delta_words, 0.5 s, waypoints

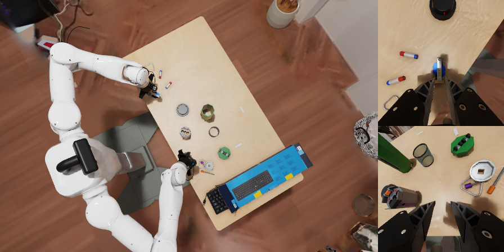R 5 1349 15, 33 85 41, 35 29 -89, 36. L -220 1348 392, 16 98 -7, -44 0 -90, 20. Camera 1407, 0 99 14, 100 0 0

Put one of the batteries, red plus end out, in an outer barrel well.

R right 3 up 4 away 8 tipaway 6 ccw 19 tipright 7 close 1 L away 2 tipaway 0 open 1
